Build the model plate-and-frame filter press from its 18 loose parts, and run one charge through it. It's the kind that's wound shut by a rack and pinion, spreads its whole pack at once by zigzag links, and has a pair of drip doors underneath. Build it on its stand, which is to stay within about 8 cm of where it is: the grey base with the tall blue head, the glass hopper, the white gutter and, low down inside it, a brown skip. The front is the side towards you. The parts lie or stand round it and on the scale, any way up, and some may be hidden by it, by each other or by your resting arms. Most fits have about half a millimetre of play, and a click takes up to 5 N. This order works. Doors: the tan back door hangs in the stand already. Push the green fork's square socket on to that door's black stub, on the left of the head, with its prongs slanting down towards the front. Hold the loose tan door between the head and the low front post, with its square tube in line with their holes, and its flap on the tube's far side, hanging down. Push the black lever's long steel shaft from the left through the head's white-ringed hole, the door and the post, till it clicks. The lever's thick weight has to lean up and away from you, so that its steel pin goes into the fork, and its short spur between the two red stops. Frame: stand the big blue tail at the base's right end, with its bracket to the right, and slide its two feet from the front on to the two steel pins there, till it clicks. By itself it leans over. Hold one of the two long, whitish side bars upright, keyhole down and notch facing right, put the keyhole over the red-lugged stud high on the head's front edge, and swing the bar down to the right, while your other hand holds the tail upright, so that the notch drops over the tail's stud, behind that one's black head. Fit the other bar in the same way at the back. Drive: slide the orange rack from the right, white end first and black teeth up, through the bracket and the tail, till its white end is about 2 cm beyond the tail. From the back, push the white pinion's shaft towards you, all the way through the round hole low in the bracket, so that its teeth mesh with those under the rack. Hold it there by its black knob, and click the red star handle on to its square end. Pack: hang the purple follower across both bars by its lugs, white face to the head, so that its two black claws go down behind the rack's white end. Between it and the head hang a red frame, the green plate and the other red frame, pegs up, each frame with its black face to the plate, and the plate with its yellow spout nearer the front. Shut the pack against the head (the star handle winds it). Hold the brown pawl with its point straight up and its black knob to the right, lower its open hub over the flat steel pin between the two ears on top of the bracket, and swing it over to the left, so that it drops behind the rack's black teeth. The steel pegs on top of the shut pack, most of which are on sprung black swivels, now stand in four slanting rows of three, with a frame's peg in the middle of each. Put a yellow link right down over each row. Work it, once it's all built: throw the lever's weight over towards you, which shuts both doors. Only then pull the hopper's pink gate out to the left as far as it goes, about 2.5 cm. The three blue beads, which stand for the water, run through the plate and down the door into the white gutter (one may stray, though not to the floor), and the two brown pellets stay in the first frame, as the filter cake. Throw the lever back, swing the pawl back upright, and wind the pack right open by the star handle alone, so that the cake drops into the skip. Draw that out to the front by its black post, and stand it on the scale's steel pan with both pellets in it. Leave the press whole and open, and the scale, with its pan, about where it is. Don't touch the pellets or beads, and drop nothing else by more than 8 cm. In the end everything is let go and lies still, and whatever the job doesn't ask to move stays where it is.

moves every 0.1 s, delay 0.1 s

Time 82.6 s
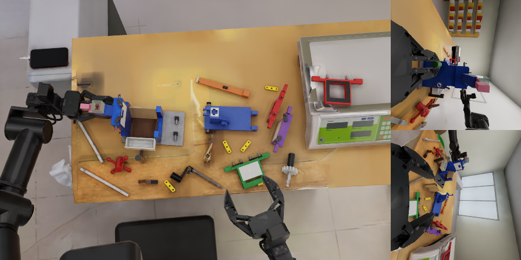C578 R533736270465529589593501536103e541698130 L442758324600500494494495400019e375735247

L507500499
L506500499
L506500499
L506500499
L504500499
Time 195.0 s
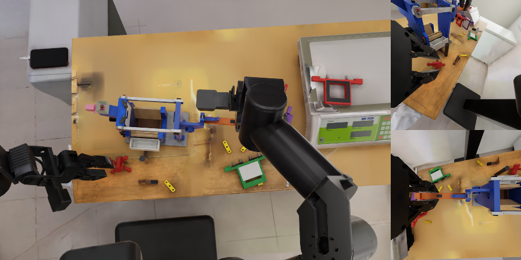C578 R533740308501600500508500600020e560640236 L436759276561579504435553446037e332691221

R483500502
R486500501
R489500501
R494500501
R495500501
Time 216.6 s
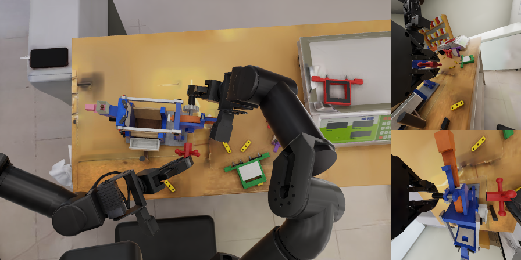C578 R499746334451582529416447506020e552649252 L497746281571554546438578504022e370694261

R499500494
R499500489
R499500490
R499499493
R499500495
R499500495
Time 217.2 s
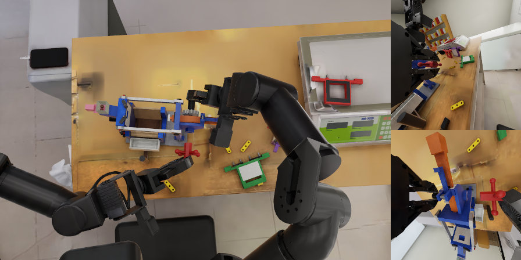C578 R499746330450582529416447506020e554648250 L497746281571554546438578504022e370694261

R499500493
R499500492
R499500495
R499500496
R499500496
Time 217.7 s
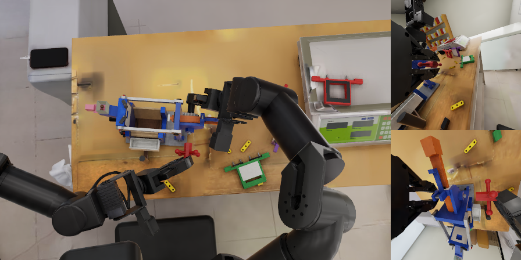C578 R498746328450582529416447506020e555647248 L497746281571554546438578504022e370694261

R499500495
R499500495
R499500494
R499500495
R499500497
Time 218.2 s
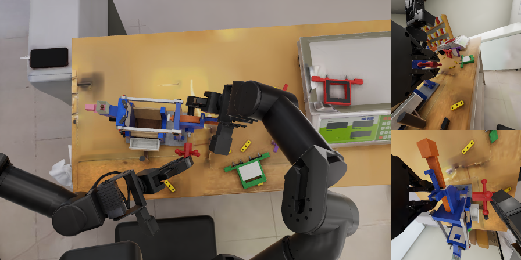C578 R498746325451582529416447506020e556646247 L497746281571554546438579504022e370694261

hold
hold
hold
L500500503
L500500506499501501490
L500500506
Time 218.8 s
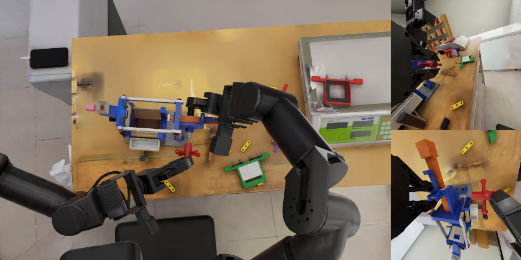C578 R498746325450582529416447506020e557646246 L497747281571554545438578504022e370693261

L500498508500500501490
L500500507500500502490
L500499507
L500500503
hold
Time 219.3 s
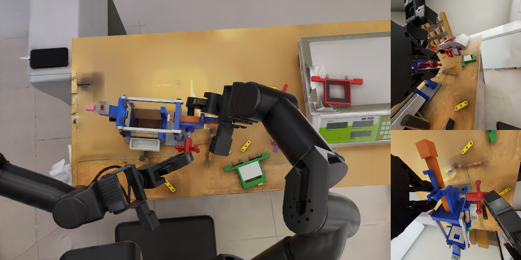C578 R498746325450582529416447506020e557646246 L497746284570556544436577504022e369692261

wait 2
L501501501500501500490
L501502502
L501500505
L500500506
R500500499 L500499505
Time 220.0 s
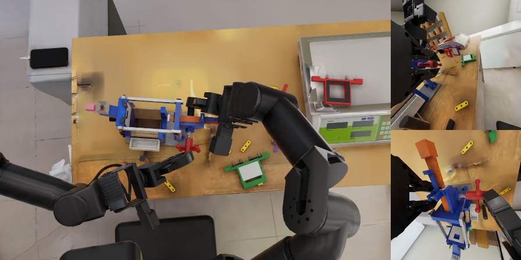C578 R498746325450582529416447506020e557646246 L498747285571556543436577504022e369692261

R500501498500499500490 L499499505
R499501498 L498499507
R499501497 L498499508
R499502497 L498498510
R499502496 L498498511
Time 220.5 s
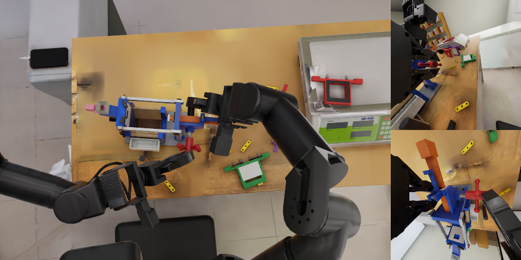C578 R498746325450582530416447505020e557646246 L498747285571556542436577505022e369692261

R499502496 L498498511
R499502495 L498498512
R498502495 L498498511
R498502495 L497498511502498500490
R498502494 L497498511502497500490
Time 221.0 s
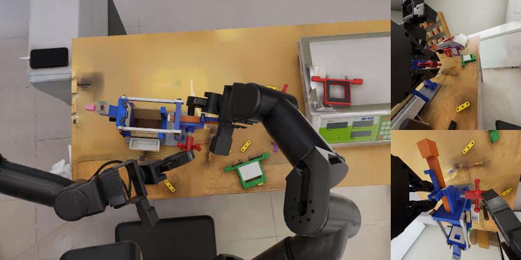C578 R498746326451581530416447505020e557646246 L498747286571557542436577505022e369691261

R498502494 L497498511502497499490
R498502494 L498498510
R498502494 L498499508
R500501497 L498499505
R500501497 L498499505
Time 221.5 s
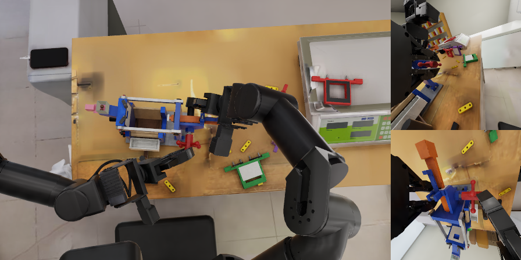C578 R498746325450582530416447505020e557646246 L498747288571556544436577505022e369691261

R500501497 L498500505
R500501497 L498500505
R500501497 L498499505
R499501497 L498499505
R499501498 L498500505
R499501498 L498500505
R499501498 L498499505
R499501498 L498499505
R499501497 L498499506
R499501495 L498499507
R499502495499499500490 L498499509
R499502495 L497499511
R498502494 L497498513
R498502494 L497498515
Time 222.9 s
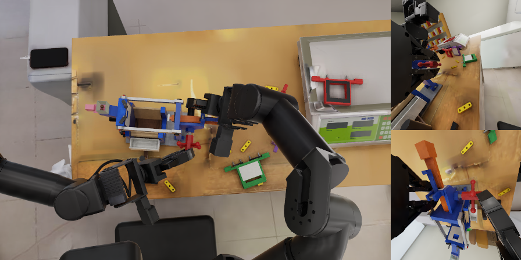C578 R498746324450582530416447505020e557646246 L498747287571556542436577506022e369691261

R498503493 L496498517501497500490
R498503492 L496497518502496500490
R498503492 L496497517502496500490
R498504492497499500490 L496497517502496500490
R498504492497499500490 L496496517502496499490
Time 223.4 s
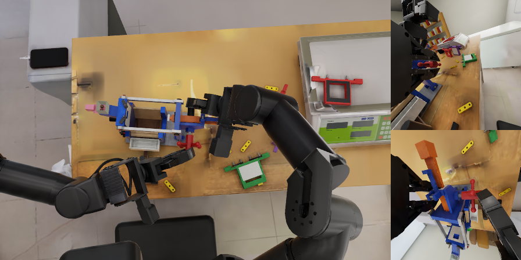C578 R498745325450581530416447505020e558646245 L498747287571557542436577505022e369691261

R498504492 L495496517502496499490
R498504491 L495497516502496499490
R498504491 L495497516502496499490
R498504492 L495496516502496499490
R498503492 L495496516502496499490
R498504491 L495496516502496499490
R498504491 L495496516502496499490
R498504492 L495496516502496500490
R498504492 L495496516502496500490
R498504491 L495496516502496499490
R498503493 L496497514501498497490
R498503494 L496497512500499495490
R499503495 L496497511499499495490
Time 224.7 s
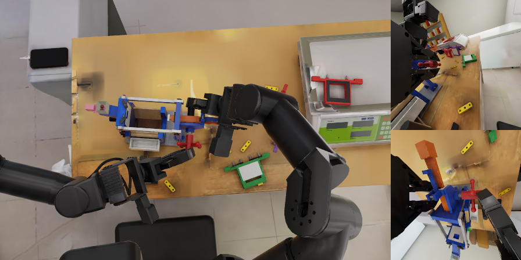C578 R498746325450582530416447506020e557646246 L498747287573555541438578506022e368692260

R499503496 L497498509499499495490
R499502497 L497498511500499497490
R500503496 L497498511
R499503495 L497498512
R499503494 L497498513501497499490
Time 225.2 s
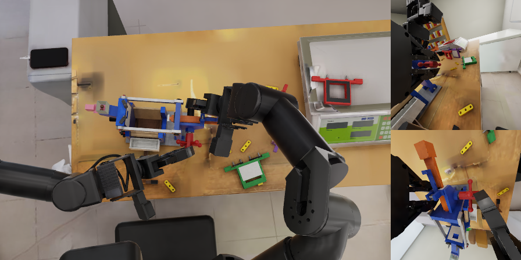C578 R498746324450582529416447506020e557646246 L498747289576552539441581506022e366693259

R499504493 L497498514501497499490
R499504492 L497498515501497499490
R499504492 L497498514
R499504493 L496498512501497500490
R499504494 L496498512501497500490
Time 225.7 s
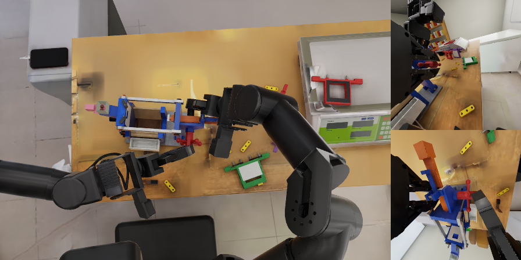C578 R498746324450582529416447505020e557646245 L498747290576552539442581505022e366693259

R499504494 L496498512501497500490
R499504494 L496498512502497500490
R499504494 L496498512502497500490
R499504494 L496498512501497500490
R499504494 L496497512
R499504494 L496497512501497500490
R499504494 L496498513502497500490
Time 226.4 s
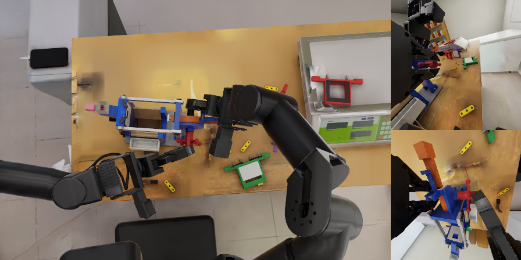C578 R498746324450582529416447505020e557646245 L498747290576552539442581505022e366693259

R499504494 L496498512502497500490
R499504494 L497498512502497500490
R499504494 L497498512
R499504494 L496498512
R498504494 L496497512
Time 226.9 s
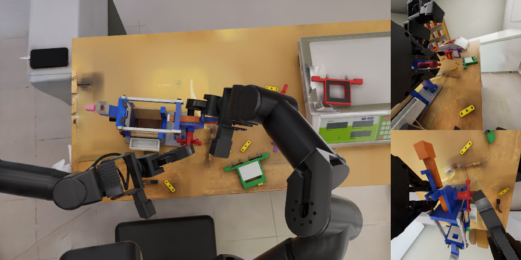C578 R498746324450582529416447505020e557646245 L498747290576552539442581505022e366693259

R498504494 L496497512
R499503495498499500514 L497498510501498499514
R499502496499499500512 L498499508501498500514
R499501498500500500510 L498500505501499500512
R502499504 L500500502500500500505
R503500504 L499500502
R503500504 L499499502
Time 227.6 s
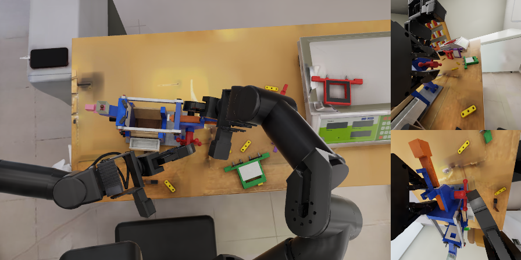C578 R497746322450582528416446505030e557646245 L498747291576552539442581505034e366693259

R503500504 L499499502
R503500504 L499499502
R503500504 L499499502
R503500504 L499499502
R503500503
R502500503
R501499502
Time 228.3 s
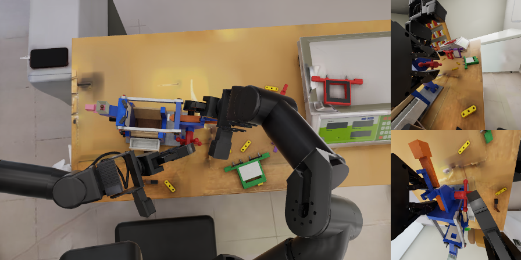C578 R497746322450582528416446506030e558646245 L498747291576552539442581505034e366693259

R501499502
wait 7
R506491501 L491494496
R512481503 L482488491
R521481504498502497500 L472487492499497500500
R527487501496504493500 L467488495497495500500
